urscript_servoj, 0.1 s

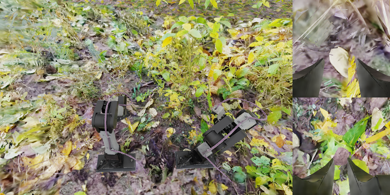R joints -61 83 51 -69 -38 -107, 164 -363 446, 47 43 -77, 67 -74 0, 19. L joints -6 107 39 3 -16 -31, 319 226 303, 42 23 -88, 48 -88 1, 50. Camera -177 37 1361, 53 0 -85, -4 -100 -3
servoj([-1.0630, 1.4533, 0.8913, -1.1999, -0.6703, -1.8664]) # right
rq_move(198) # right
servoj([-0.1025, 1.8718, 0.6838, 0.0455, -0.2720, -0.5452]) # left
rq_move(108) # left

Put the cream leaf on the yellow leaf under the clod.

rq_move(205) # right
servoj([-0.1186, 1.9312, 0.6759, 0.0693, -0.2931, -0.5768]) # left
rq_move(110) # left
